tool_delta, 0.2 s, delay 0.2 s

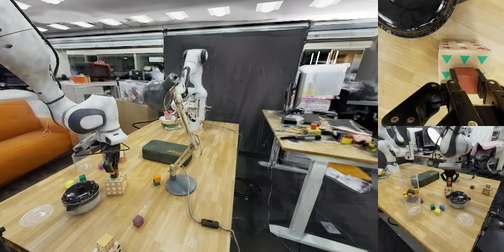R -324 425 584, -2 100 -1, -13 0 99, 26. Camera 515, 1 32 95, 100 -2 0

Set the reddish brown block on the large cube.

R498502500500500503474
